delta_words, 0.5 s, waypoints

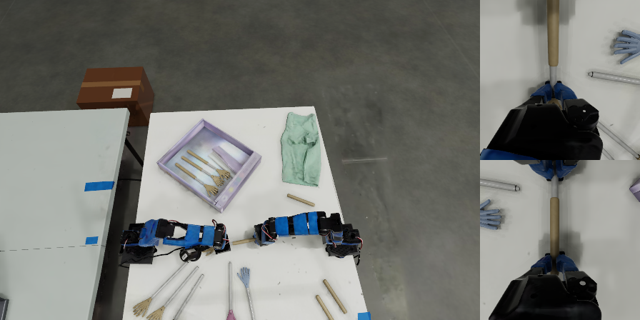R 67 874 173, -22 98 0, -18 -4 98, 12. L -46 880 136, 3 100 0, 20 -1 -98, 8. Camera 911, 1 88 47, 100 -1 0

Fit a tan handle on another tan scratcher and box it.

R right 1 down 3 near 2 ccw 1 tipright 1 open 14 L down 5 away 1 ccw 1 tipleft 2 close 8
